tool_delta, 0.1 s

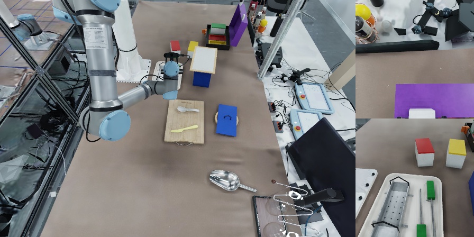R -33 818 928, -2 71 70, 100 1 2, 45. L 534 692 1688, 17 99 -3, -12 0 -99, 54. Camera 994, 1 82 57, 100 -1 0

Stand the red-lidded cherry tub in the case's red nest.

R500500500500500500499 L500499481500500500501
